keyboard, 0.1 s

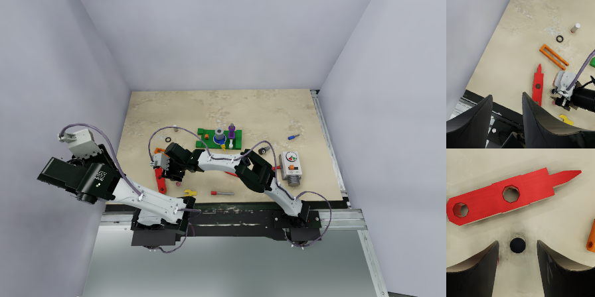R -249 929 368, -72 70 -1, -2 -1 100, 43. L -385 618 285, -35 53 77, 91 0 41, 34. Camera 966, -1 88 48, 100 1 0

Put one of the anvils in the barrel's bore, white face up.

R> d1 f2 s1 x36
